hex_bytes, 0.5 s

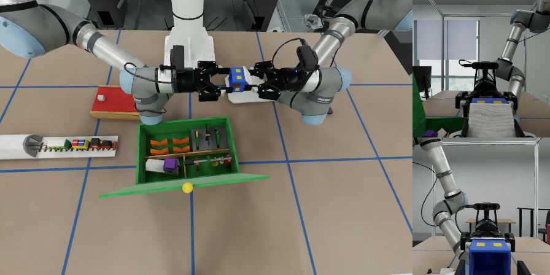R 95 435 396, 100 0 5, 5 0 -100, 73. L 146 436 401, -100 0 -5, -5 -1 100, 57. Camera 707, 4 91 42, 100 -5 0

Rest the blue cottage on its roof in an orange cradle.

7FE80383D80080080028E800800800800800800CDF
